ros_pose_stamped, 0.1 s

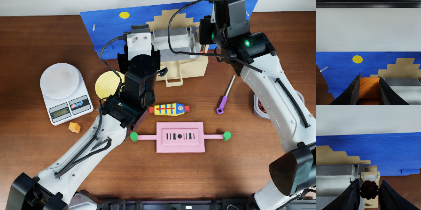R 503 -106 278, 78 9 -62, 9 -100 -3, 19. L 432 96 314, 98 11 -17, 11 -99 0, 22. Camera 29 38 895, 35 1 -94, -1 -100 -1
right_pose: {position: {x: 0.5027, y: -0.1055, z: 0.2776}, orientation: {x: -0.901, y: -0.034, z: -0.432, w: 0.035}}
right_gripper: {position: 0.0194}
left_pose: {position: {x: 0.4319, y: 0.0961, z: 0.3144}, orientation: {x: -0.762, y: -0.041, z: -0.645, w: 0.034}}
left_gripper: {position: 0.0216}

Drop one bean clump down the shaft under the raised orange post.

right_pose: {position: {x: 0.5196, y: -0.1051, z: 0.2409}, orientation: {x: -0.907, y: -0.047, z: -0.418, w: 0.019}}
right_gripper: {position: 0.0125}
left_pose: {position: {x: 0.4318, y: 0.0960, z: 0.3141}, orientation: {x: -0.763, y: -0.041, z: -0.645, w: 0.035}}
left_gripper: {position: 0.0000}
